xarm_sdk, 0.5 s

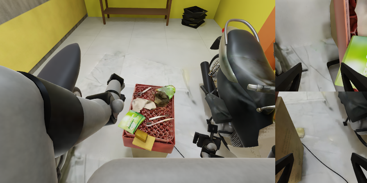R 439 -333 613, 80 -21 -57, -25 -97 0, 89. L 591 186 710, 17 -6 -98, -31 -95 0, 59. Base. Camera 65 58 1375, 69 0 -72, 0 -100 0
right.set_servo_cartesian([438.5, -333.3, 613.2, 179.8, -55.4, -14.2])
right.set_gripper_position(844)
left.set_servo_cartesian([590.9, 186.2, 709.6, 179.9, -10.6, -18.2])
left.set_gripper_position(553)
base.move(0.0, 0.0, 0.0)

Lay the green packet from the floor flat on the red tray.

right.set_servo_cartesian([436.9, -333.1, 610.9, 180.0, -55.1, -14.5])
right.set_gripper_position(850)
left.set_servo_cartesian([591.8, 189.9, 710.4, 180.2, -10.6, -18.2])
left.set_gripper_position(569)
